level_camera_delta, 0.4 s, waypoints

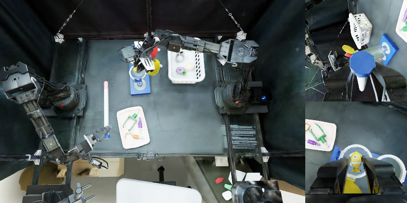R -80 792 408, -47 86 -18, -39 -2 92, 22. L -187 782 120, 78 30 54, -36 93 1, 14. Camera 1021, 0 96 29, 100 0 0

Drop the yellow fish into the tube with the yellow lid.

R498511503499500500478 L500500500500500500486
